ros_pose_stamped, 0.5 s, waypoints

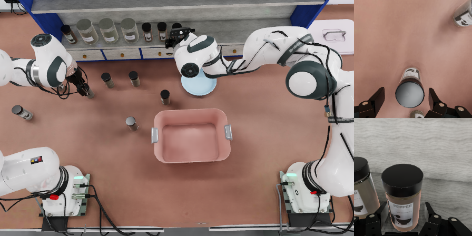R 681 21 145, 87 14 -47, 16 -99 1, 62. L 431 472 86, 1 -2 -100, 92 40 0, 72. Camera -88 27 1045, 35 0 -94, -1 -100 -1
right_pose: {position: {x: 0.6814, y: 0.0214, z: 0.1453}, orientation: {x: -0.854, y: -0.072, z: -0.514, w: 0.040}}
right_gripper: {position: 0.0624}
left_pose: {position: {x: 0.4307, y: 0.4724, z: 0.0864}, orientation: {x: 0.550, y: 0.835, z: -0.008, w: 0.009}}
left_gripper: {position: 0.0721}

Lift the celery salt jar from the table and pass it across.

right_pose: {position: {x: 0.6525, y: 0.0082, z: 0.1731}, orientation: {x: -0.850, y: -0.069, z: -0.521, w: 0.039}}
right_gripper: {position: 0.0626}
left_pose: {position: {x: 0.4341, y: 0.4755, z: 0.0816}, orientation: {x: 0.550, y: 0.835, z: 0.000, w: 0.001}}
left_gripper: {position: 0.0718}
